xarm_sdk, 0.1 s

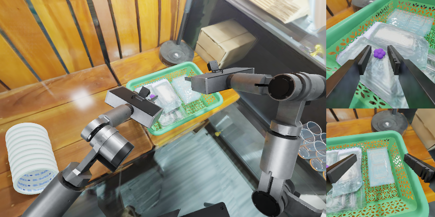R 606 -206 139, 71 6 -70, 8 -100 0, 81. L 600 -35 66, 57 -57 -58, -71 -71 0, 27. Camera 286 68 559, 44 -23 -87, -26 -96 12
right.set_servo_cartesian([605.5, -206.4, 139.2, 180.0, -45.2, 4.6])
right.set_gripper_position(744)
left.set_servo_cartesian([600.5, -35.5, 65.6, -179.9, -54.3, -45.1])
left.set_gripper_position(251)

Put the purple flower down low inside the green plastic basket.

right.set_servo_cartesian([603.9, -206.2, 133.7, 179.9, -45.0, 4.8])
right.set_gripper_position(736)
left.set_servo_cartesian([600.4, -35.2, 65.7, -179.8, -54.2, -45.3])
left.set_gripper_position(350)
